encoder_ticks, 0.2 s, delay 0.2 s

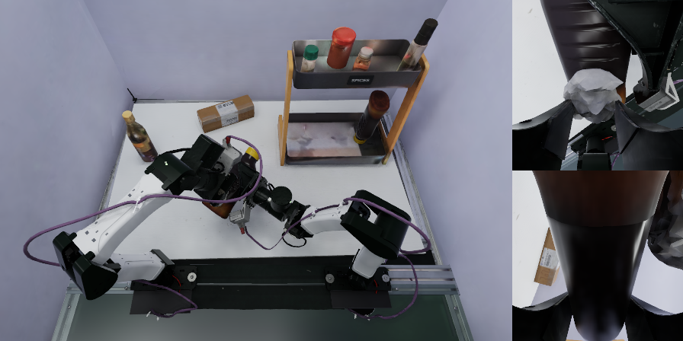R joints 57 97 36 58 6 -108, 292 60 186, 60 80 -7, -21 24 95, 55. L joints -41 72 73 -63 1 1, 205 132 204, 38 -33 -86, -65 -76 1, 49. Camera -161 19 949, 51 0 -86, 0 -100 0
2696,3154,2454,2708,2118,822,55,1580,2864,2883,1334,2065,2056,49

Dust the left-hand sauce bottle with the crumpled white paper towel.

2687,3151,2451,2735,2142,820,15,1581,2823,2843,1299,2062,2059,6
